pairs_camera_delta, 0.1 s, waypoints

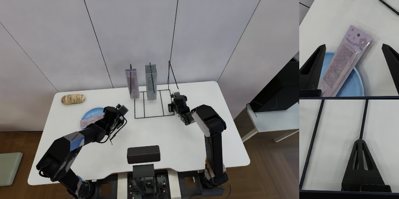R 155 22 1053, -20 -32 93, 97 -20 14, 0. L -185 86 911, 11 -27 96, 70 71 12, 83. Camera 903, -2 -56 -83

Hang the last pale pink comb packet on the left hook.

R: position x=+6 y=+25 z=+14 rotation rx=-4.8 ry=+1.6 rz=-1.1 | L: position x=-52 y=+9 z=-4 rotation rx=-15.6 ry=-2.5 rz=+11.0 grip=-1
